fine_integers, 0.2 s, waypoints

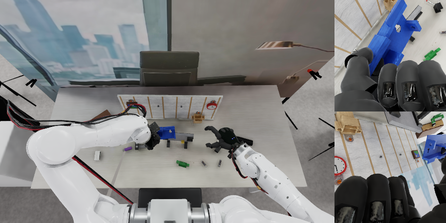R 358 -205 278, 6 85 -52, -99 -2 -15, 59, tips -38 -110 199, -25 -185 201, -19 -118 105, -9 -115 98, 5 -116 88. L 407 65 265, 81 -32 -49, -54 -8 -84, 9, tips -11 147 195, -8 159 187, -13 122 113, 1 121 103, 13 122 90. Camera 22 -5 1233, 45 1 -89, -2 -100 -2
35756,-20544,27844,-16481,14812,7702,5897,-3770,-10952,19884,-2485,-18524,20145,-1908,-11755,10454,-854,-11538,9835,474,-11624,8798,40704,6529,26524,-15989,17592,-12485,939,-1063,14687,19500,-819,15883,18720,-1296,12179,11324,128,12101,10273,1327,12200,9045

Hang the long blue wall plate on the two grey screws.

35734,-20521,27840,-16481,14807,7698,6115,-3728,-10964,19884,-2447,-18478,20135,-1910,-11756,10453,-854,-11538,9834,473,-11624,8798,43236,4596,26357,-14313,16935,-13314,0,-1083,14699,19498,-828,15898,18731,-1297,12179,11322,121,12105,10265,1323,12203,9040
